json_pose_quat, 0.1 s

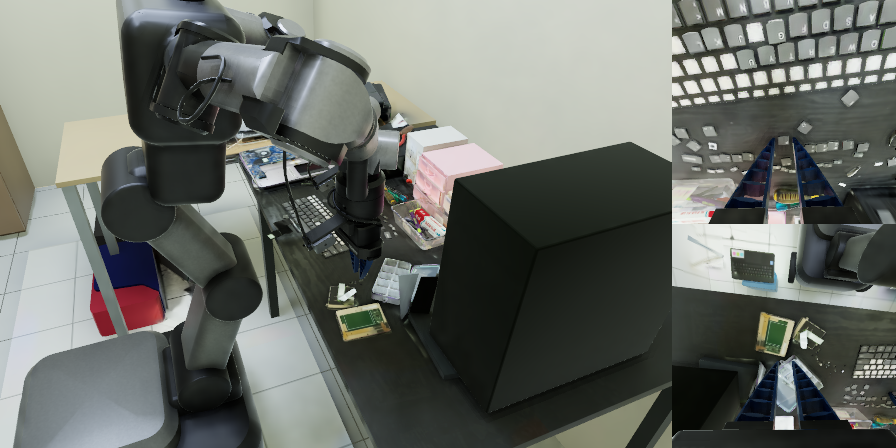R 242 -308 123, 1 0 -100, -14 99 0, 19. L 393 61 12, 0 0 -100, -3 100 0, 24. Camera -76 -990 774, 30 76 -58, 93 -36 0
{"right": {"position": [0.242, -0.308, 0.123], "rotation": [0.004, -0.069, 0.998, -0.001], "gripper": 0.019}, "left": {"position": [0.393, 0.061, 0.012], "rotation": [0.001, 0.015, -1.000, 0.000], "gripper": 0.024}}

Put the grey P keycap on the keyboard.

{"right": {"position": [0.241, -0.308, 0.123], "gripper": 0.020}, "left": {"position": [0.393, 0.061, 0.011], "gripper": 0.011}}
